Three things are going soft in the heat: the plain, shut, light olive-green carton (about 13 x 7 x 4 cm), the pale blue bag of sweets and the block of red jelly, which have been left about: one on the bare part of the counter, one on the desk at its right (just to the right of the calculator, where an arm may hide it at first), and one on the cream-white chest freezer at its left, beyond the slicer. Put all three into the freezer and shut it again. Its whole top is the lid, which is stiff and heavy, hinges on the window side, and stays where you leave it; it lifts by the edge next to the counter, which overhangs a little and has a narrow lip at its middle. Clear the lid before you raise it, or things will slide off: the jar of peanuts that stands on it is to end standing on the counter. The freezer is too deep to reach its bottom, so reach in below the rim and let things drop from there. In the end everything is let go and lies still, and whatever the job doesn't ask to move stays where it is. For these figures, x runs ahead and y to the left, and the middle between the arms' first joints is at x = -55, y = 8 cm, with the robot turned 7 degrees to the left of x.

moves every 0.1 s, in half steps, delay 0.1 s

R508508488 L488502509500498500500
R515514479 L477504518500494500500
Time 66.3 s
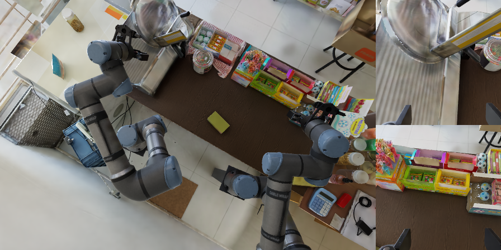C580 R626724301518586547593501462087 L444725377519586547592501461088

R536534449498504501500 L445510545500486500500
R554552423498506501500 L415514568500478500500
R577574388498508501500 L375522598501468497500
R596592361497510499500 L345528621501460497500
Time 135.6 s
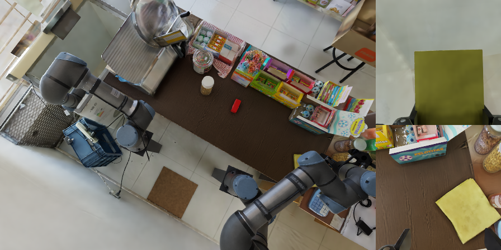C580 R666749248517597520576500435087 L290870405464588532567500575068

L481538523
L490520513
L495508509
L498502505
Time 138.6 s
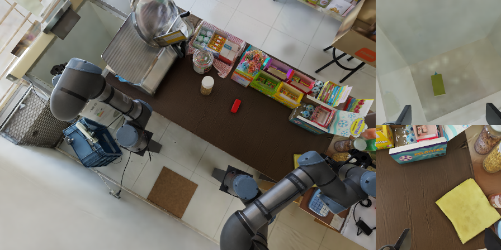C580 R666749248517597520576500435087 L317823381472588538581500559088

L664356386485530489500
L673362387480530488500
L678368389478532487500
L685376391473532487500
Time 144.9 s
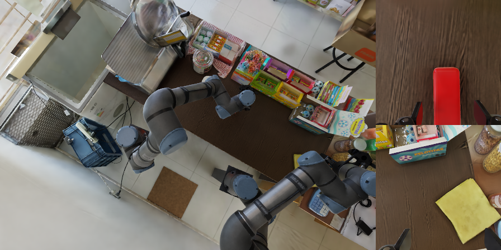C580 R666749248517597520576500435087 L579822336506599512590500457065

L503536503
L501522502
L500512500
L500508500
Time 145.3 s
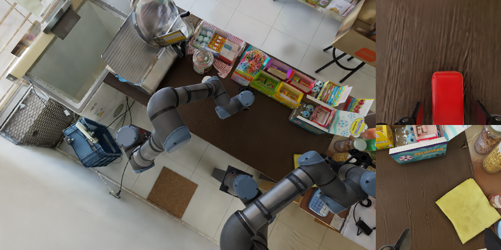C580 R666749248517597520576500435087 L579827337506599512590500457065

L500506500
hold
hold
hold
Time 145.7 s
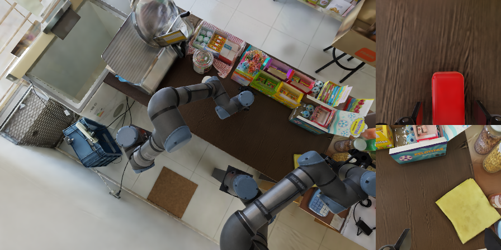C580 R666749248517597520576500435087 L579828337506599512590500457065

hold
hold
L500498500500500500460
L500498500500500500460
L500500500500500500460
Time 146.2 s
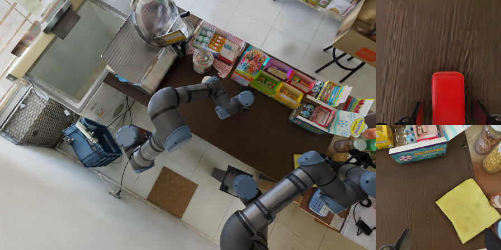C580 R666749248517597520576500435087 L579828337506599512590500457065

hold
L500500500500500500460
L500500500500500500463
L500500500500500500471
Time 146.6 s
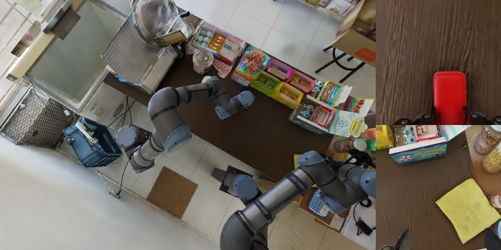C580 R666749248517597520576500435087 L579828337506599512590500457028

L500500500500500500473
L500500500500500500473
L500486500500500500473
L500470500
L489430498
L480392497500498500490
